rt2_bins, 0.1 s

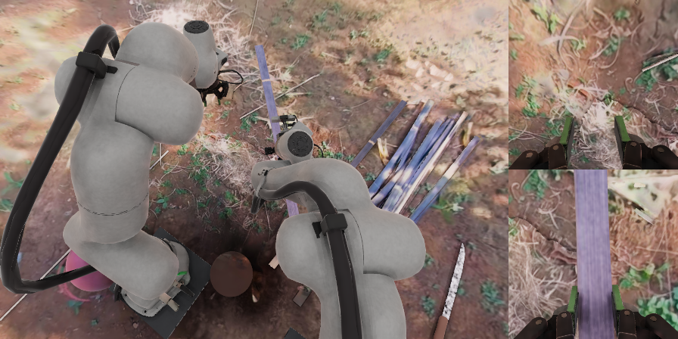R 561 188 121, 30 29 -91, 69 -73 -1, 38. L 551 500 192, 0 2 -100, 71 -71 -1, 49. Camera 95 -16 1087, 33 23 -92, 57 -82 0

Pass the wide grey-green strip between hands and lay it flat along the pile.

0 128 109 128 129 127 111 255 118 146 125 129 128 123 135
